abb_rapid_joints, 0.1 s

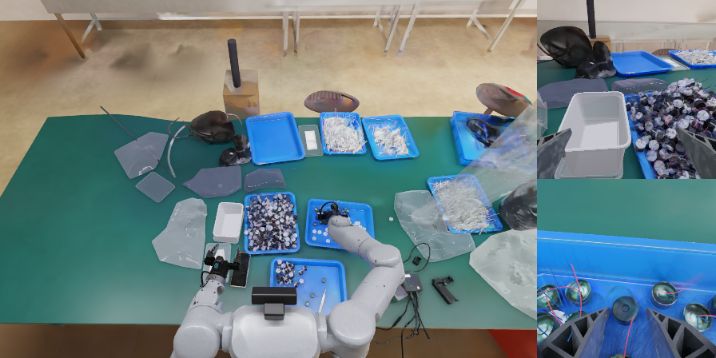R joints -22 -50 -23 -62 110 1 -19, 603 -280 15, 71 0 -71, -1 -100 0, 28. L joints 139 -65 -91 -135 -20 9 8, 350 189 187, 95 -16 -26, -16 -99 2, 83. Camera -105 2 1368, 56 2 -83, 1 -100 -1
T_ROB_R: MoveAbsJ [-22.3,-49.9,-23.4,-62.4,109.8,0.8,-18.7], vmax, fine, tool0;
T_ROB_R: g_MoveTo 27.8;
T_ROB_L: MoveAbsJ [138.8,-64.8,-91.0,-135.2,-20.1,9.3,7.7], vmax, fine, tool0;
T_ROB_L: g_MoveTo 82.6;

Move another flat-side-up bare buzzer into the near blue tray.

T_ROB_R: MoveAbsJ [-22.3,-50.4,-23.3,-61.7,110.0,1.0,-18.5], vmax, fine, tool0;
T_ROB_R: g_MoveTo 26.3;
